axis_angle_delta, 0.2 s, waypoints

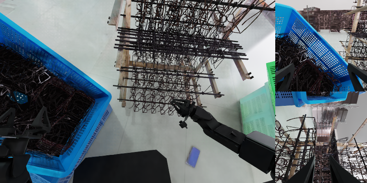R 412 -306 586, 62 78 -2, 1 2 100, 27. L 361 297 733, 100 -4 2, -4 -100 1, 99. Camera 197 -37 1137, 46 -12 -88, -11 -99 8

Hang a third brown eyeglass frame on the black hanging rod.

right position: -0.4 0.1 0.1; rotation: 0.28 0.31 0.91 0.3; gripper: 2.8
left position: 0.0 0.0 0.0; rotation: 0.27 -0.93 0.26 0.1
